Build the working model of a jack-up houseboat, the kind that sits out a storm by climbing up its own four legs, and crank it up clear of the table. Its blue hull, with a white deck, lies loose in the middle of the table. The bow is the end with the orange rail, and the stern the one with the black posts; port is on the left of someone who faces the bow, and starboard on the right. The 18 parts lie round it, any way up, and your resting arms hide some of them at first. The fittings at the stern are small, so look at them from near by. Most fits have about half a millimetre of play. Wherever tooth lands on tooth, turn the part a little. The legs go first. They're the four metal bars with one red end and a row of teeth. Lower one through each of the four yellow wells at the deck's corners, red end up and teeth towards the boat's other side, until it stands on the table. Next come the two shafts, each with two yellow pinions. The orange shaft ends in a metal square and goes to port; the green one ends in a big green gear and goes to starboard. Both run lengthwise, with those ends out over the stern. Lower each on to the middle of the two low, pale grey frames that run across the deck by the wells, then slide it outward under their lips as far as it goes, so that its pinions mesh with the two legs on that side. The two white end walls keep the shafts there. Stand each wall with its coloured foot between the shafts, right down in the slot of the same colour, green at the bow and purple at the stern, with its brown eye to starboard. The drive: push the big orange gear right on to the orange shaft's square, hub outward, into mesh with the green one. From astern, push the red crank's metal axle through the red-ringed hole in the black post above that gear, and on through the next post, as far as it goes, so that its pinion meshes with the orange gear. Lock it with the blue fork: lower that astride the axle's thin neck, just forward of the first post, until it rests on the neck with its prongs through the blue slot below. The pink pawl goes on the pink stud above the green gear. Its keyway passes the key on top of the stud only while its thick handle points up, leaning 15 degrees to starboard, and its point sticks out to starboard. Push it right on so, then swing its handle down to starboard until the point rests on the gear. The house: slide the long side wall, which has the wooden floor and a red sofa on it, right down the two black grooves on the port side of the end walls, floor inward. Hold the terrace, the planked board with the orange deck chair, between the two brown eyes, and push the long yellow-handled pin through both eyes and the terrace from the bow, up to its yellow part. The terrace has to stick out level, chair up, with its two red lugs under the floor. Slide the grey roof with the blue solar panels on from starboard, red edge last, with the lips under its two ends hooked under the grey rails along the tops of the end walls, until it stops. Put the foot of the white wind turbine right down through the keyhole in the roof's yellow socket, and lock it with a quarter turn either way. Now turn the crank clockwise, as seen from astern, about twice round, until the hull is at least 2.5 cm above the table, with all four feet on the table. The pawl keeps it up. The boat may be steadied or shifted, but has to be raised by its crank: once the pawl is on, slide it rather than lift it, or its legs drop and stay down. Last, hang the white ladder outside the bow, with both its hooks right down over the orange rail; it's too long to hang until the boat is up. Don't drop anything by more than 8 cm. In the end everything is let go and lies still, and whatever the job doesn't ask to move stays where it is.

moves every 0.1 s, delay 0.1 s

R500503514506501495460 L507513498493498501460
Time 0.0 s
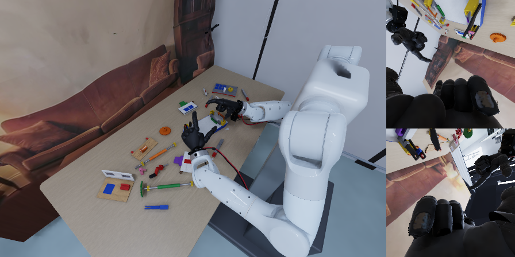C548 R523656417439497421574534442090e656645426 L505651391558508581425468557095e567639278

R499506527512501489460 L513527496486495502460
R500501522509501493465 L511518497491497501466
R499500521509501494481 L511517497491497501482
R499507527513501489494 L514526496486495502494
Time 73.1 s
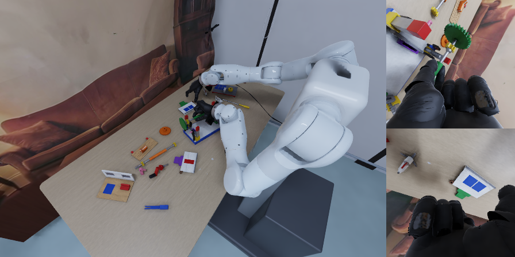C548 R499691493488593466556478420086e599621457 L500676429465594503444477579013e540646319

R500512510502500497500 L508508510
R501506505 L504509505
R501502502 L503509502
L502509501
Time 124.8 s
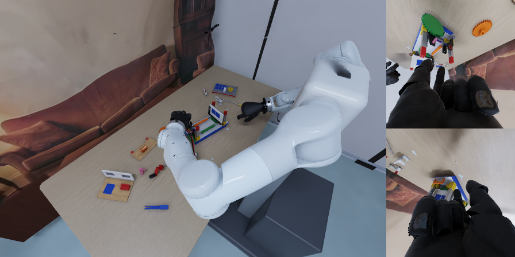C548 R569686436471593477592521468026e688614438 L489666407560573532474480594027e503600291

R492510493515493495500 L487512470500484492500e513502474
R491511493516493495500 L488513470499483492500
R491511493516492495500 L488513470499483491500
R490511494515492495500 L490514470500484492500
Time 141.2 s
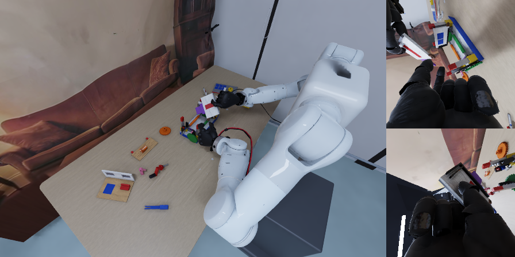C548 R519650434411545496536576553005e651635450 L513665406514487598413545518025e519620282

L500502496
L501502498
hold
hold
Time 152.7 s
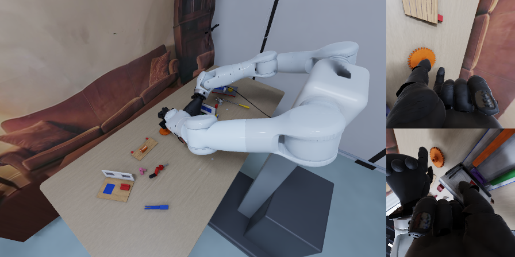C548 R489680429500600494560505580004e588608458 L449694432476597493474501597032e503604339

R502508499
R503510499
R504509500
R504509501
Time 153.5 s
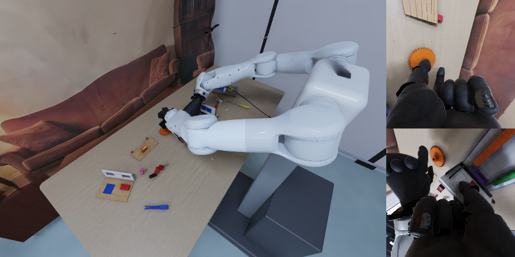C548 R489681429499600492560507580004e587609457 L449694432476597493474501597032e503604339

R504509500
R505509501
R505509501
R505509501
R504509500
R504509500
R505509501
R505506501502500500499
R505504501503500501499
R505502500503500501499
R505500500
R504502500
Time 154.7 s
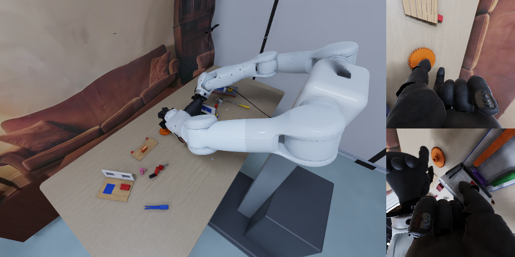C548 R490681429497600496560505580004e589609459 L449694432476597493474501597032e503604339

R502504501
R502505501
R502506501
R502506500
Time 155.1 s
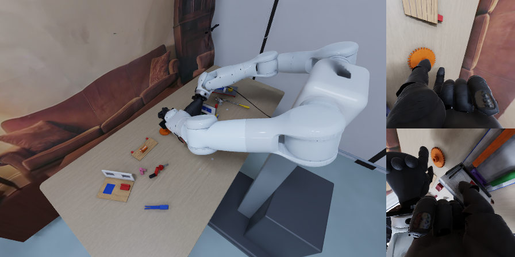C548 R490681429497600496560505580004e589609459 L449694432476597493474501597032e503604339

R502506500
R502507500
R502507500
R502505500
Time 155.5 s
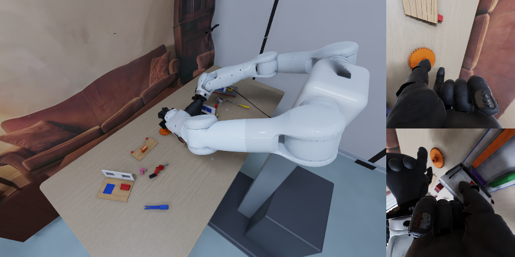C548 R490682429497600496560505580004e589609459 L449694432476597493474501597032e503604339

R502504500
R502504500
R502504500
R502503500
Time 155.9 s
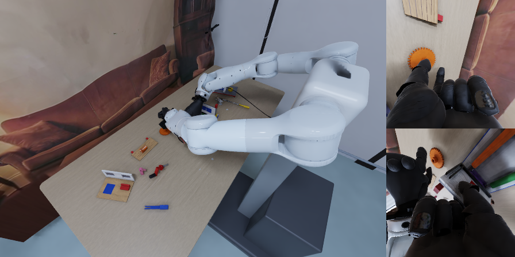C548 R490682429497600496560505580004e589610458 L449694432476597493474501597032e503604339

R502502500
R501502500
hold
hold
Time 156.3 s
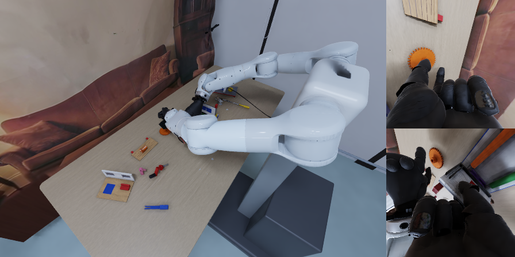C548 R490683429497600496560505580004e589610458 L449694432476597493474501597032e503604339

hold
R500500500
hold
R500499500500500500515
R500499500500500500515
R500499500500500500509
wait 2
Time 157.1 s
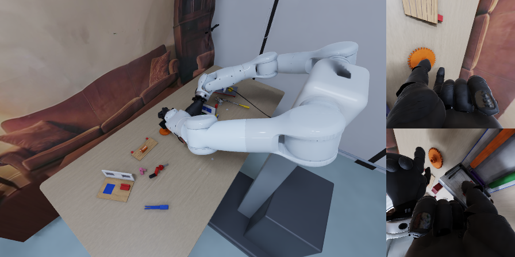C548 R490683429498600496560504580014e589610458 L449694432476597493474501597032e503605340

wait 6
L501509501
L502515501
L503515499
L501512499
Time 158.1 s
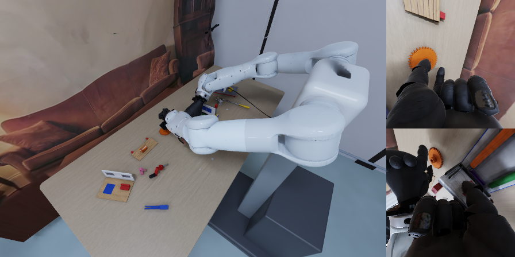C548 R490683429498600496560504580014e589610458 L449697432476597493475500597033e504607341

L501511500
L502511500
L501508499
L501507499
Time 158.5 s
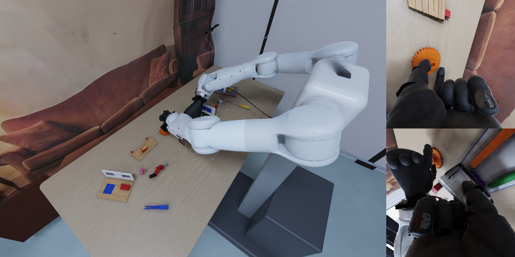C548 R490683429498600496560504580014e589610458 L450701432476597493474500597033e506609343

L501508499
L502510499
L502509499
L501505499499499500488
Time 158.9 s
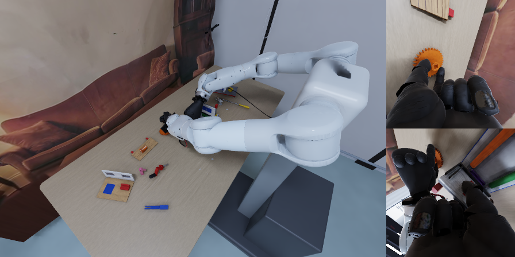C548 R490683429498600496560504580014e589610458 L450704432476597493474500597033e508611344

L501502500499499500488
L501502499
hold
hold
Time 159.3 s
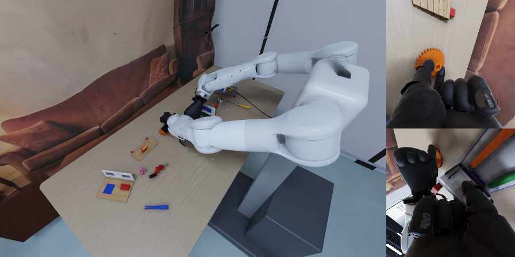C548 R490683429498600496560504580014e589610458 L450704432476597492474501596023e508612345

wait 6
L500500500500500500478
L500500500500500500478
L500500500500500500486
L500500500500500500486
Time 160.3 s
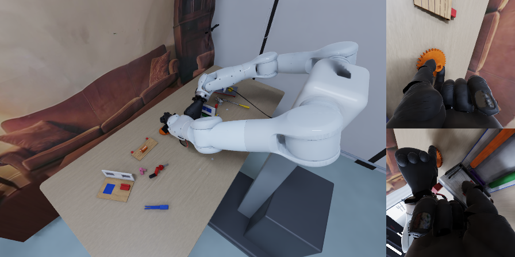C548 R490683429498600496560504580014e590609459 L450704432476597492474501596017e507610344

L500500500500500500486
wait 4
R500487500 L501485499501499498490
R501474501 L502471498501497496490
R503465497501501500530 L501471499503494492490
R507464491501502499530 L505481500505493488490
R506472489500501499514 L505490498503494490490
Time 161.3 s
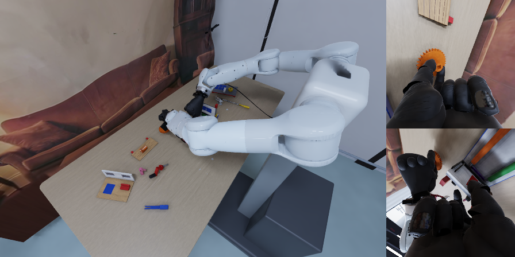C548 R493672428500600497562502578041e593607463 L452697430488599493466502594017e503606339

R512482484501504498500 L502491497503494492490
R520488478503507495500 L504491499503494491490
R525489470502506494500e512498508 L503492497503493490490
R514492479501502497500e504491507 L501493500502496495490
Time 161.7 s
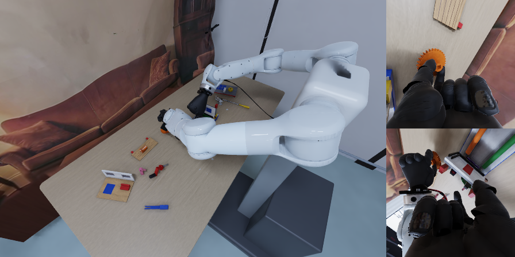C548 R498666422505600499568497573043e598608466 L454695428501600495459505591017e502605335

R514496483504504496500 L502494498502495494490
R518497478505510492500 L505494496504492489490
R516495476502506494500 L502494497503493491490
R511499477502507494500 L503496495503493490490
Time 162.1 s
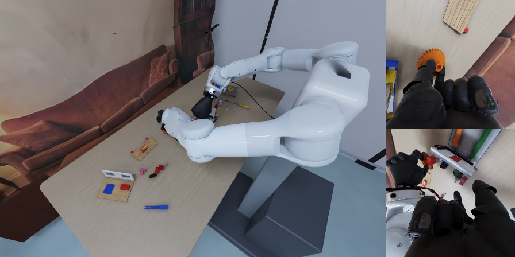C548 R505664414514599503575487565043e599607467 L455693427513599499451507587017e501605332

R510504478505512491500e485498492 L507495495504491486490
R506509474505512490500e478500486 L505495492504489485490
R501513480505512490500 L505494494504489485490
R492521489505513489500 L506495494504490485490
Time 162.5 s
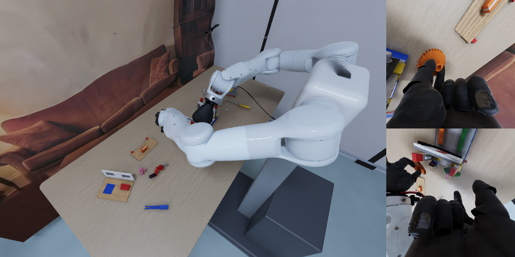C548 R508667405530595506583471548043e591608461 L458692423535593508440515579017e500605328

R486527494505513489500 L506496493504490485490
R481530500505512490500 L505497493504490487490
R479530503504511491500 L504497495504492489490
R480527505504510492500 L504497496503493490490
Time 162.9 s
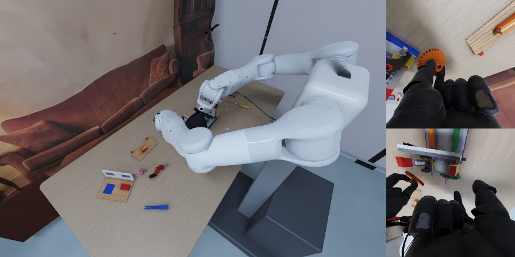C548 R500678404544590505585457531043e581609450 L460691421551584519434524571017e500607324

R490516503502505496500 L504498495503491488490
R498506501 L504498493504490486490e503510490
L504499492504489485490e504511489
L505498492504488485490
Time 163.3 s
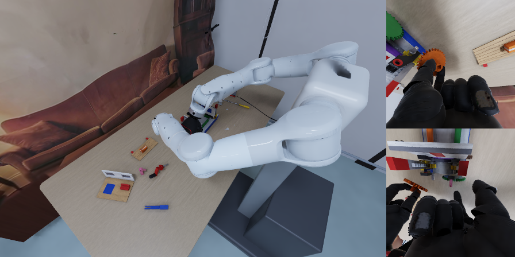C548 R498681405547588505585453526043e577610444 L463691418562573529431533564017e501609321

L505499492504489485490
L505499492504490485490
L505500492504489485490
L504500492504488485490
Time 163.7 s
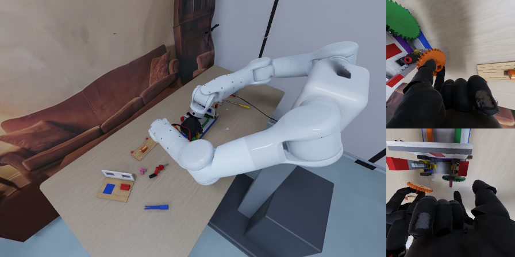C548 R498682405547588505584453526043e577610444 L466690415572553545431547554017e503612317

L505502491503489485490
L505502492503489485490
L504503491504489485490
L505505491504489485490
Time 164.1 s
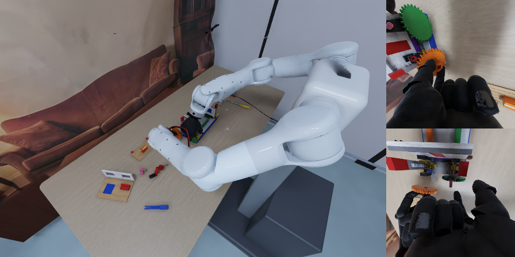C548 R498682405547588505584453526043e577610444 L468691412573536557434559547017e504615313

L505511491503490486490
L504514493503491488490
L502511496502494492490
L504506502501498497490
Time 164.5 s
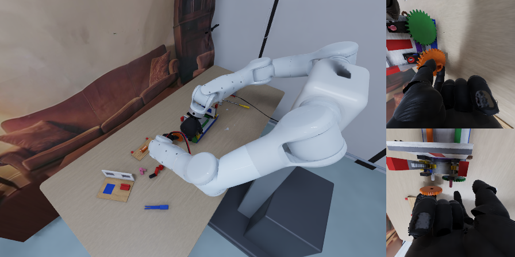C548 R498682405547588505584453526043e577610444 L471696408570519569441569541017e507619312

L504503507
L504502509
L503502508
L503502506
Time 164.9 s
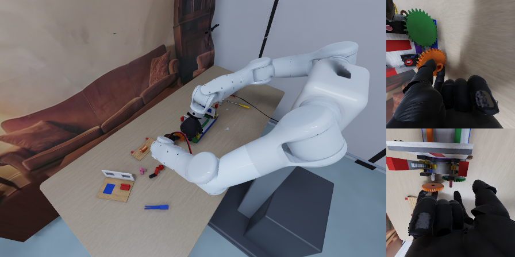C548 R498682405547588505584453526043e577610444 L472697411570518569441569541017e508620313

L503503506
L504503506
L503502505
hold
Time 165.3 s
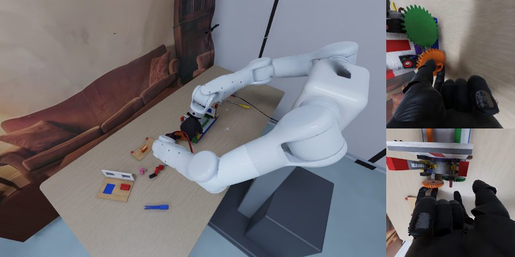C548 R498682405547588505584453526043e577610444 L474698413570518569441569541017e508621315

hold
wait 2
L500499501498499497490
L500498501497499494490
L501498503498500496490
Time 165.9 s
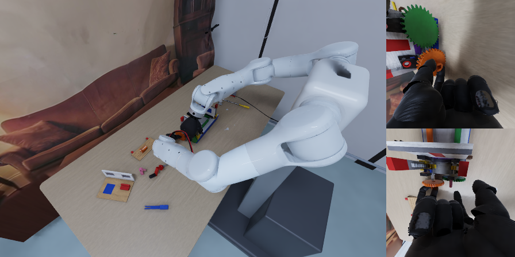C548 R498682405547588505584453526043e577610444 L474699413570517569443572540017e508621315

L500498504
L501498504
L501498504
L501498505
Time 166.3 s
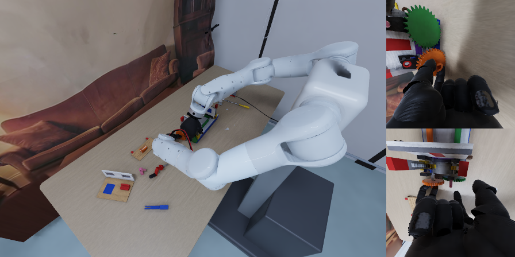C548 R498682405547588505584453526043e577610444 L474699414570517569445574538017e508621317

L502498505
L502498505
L502498504
L502498503
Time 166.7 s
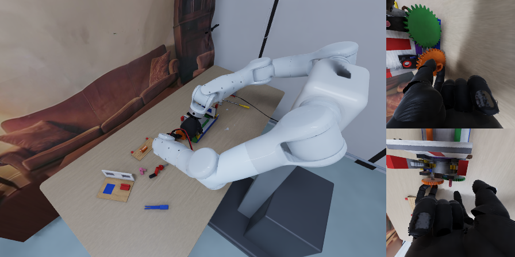C548 R498682405547588505584453526043e577610444 L474699414570517570444574538017e508621317

L502498503
L502498503
L501498502
L501499502
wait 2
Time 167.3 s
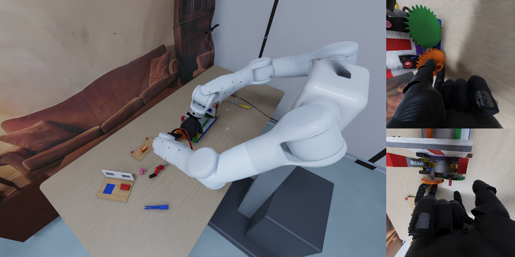C548 R498682405547588505584453526043e577610444 L475698415570517569444574539017e508621318

hold
L499500498
L499500498
hold
hold
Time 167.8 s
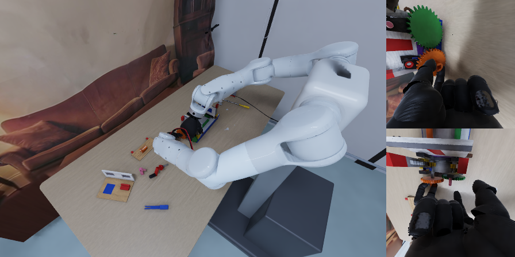C548 R498682405547588505584453526043e577610444 L475698415570516569445574539017e508621318

hold
L498500500
L498500501500501500490
L498500502
L498500503
hold
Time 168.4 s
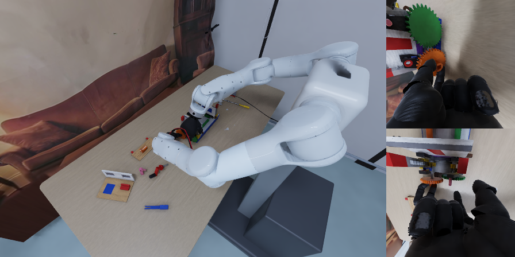C548 R498682405547588505584453526043e577610444 L474698415571516569445574539017e508621319

L500501501
L501501500
L502501500
L502500500
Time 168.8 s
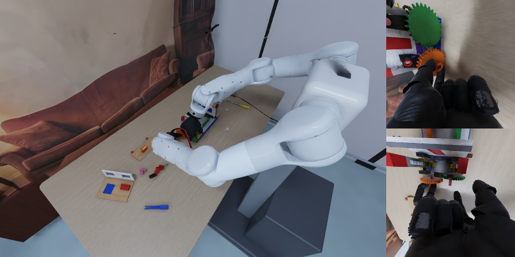C548 R498682405547588505584453526043e577610444 L474698416571516569445574539017e508621320

L502500499
L501499499
hold
L500499500
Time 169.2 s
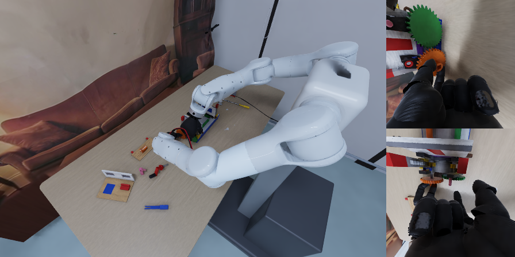C548 R498682405547588505584453526043e577610444 L475698415571516569445574539017e508621319

L499499500
L499499501
L498500501
L499501501
L500501501
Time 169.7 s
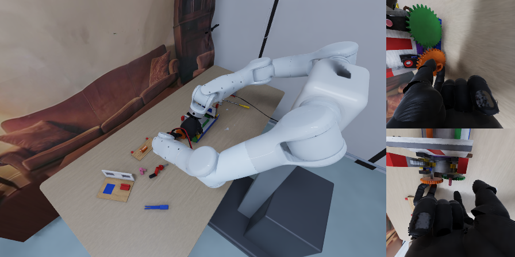C548 R498682405547588505584453526043e577610444 L474698415571516569445574539017e508621319

L502500502
L503500503
L502500503
hold
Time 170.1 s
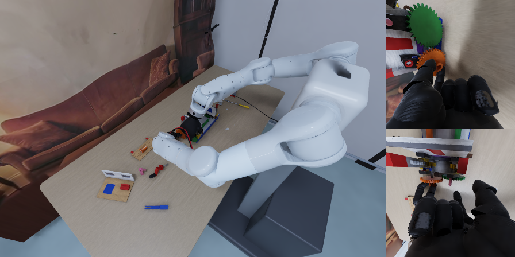C548 R498682405547588505584453526043e577610444 L475698416571516569445574539017e508621319

hold
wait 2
L502500503500500499490
L503500506499500498490
L503500505
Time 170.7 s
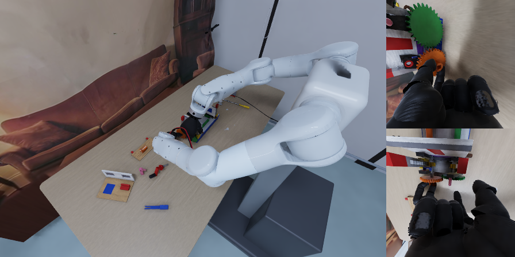C548 R498682405547588505584453526043e577610444 L475698417571516569446575539017e508621320

L504500505
L502500503
L502500504
L503500505
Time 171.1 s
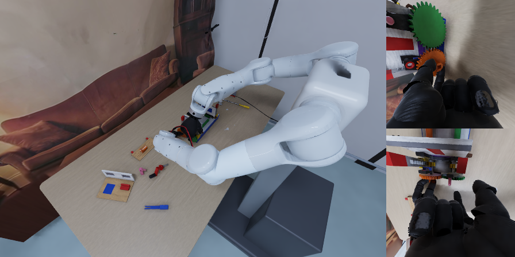C548 R498682405547588505584453526043e577610444 L476698419571515569446575539017e508621321

L502500503
hold
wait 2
L500500500499500499515
L500500500500500499515
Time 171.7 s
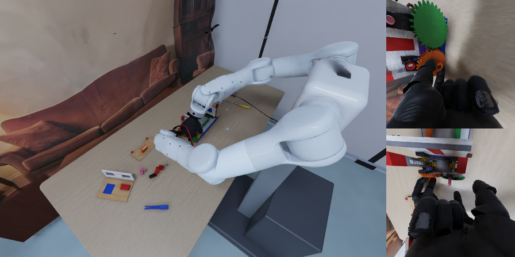C548 R498682405547588505584453526043e577610444 L477698420571516568447575538017e508621322

L500500500500500500512
hold
hold
hold
